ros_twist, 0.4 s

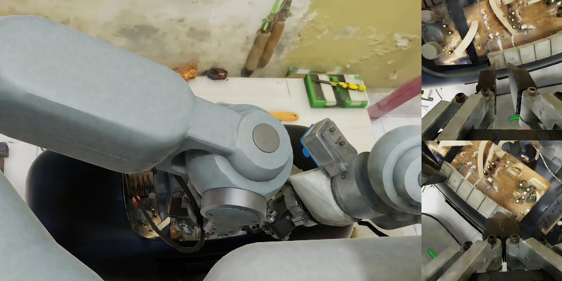R 239 -8 193, 11 40 -91, 71 -67 -21, 0. L 229 71 206, 9 -2 -100, -21 -98 0, 13. Camera 1 201 893, 47 -21 -85, -11 -98 18

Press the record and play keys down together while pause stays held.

right_twist: {linear: {x: 0.001, y: 0.000, z: 0.013}, angular: {x: 0.00, y: -0.01, z: 0.01}}
right_gripper: {position: 0.013}
left_twist: {linear: {x: 0.072, y: 0.108, z: 0.080}, angular: {x: -0.01, y: -0.05, z: 0.00}}
left_gripper: {position: 0.057}
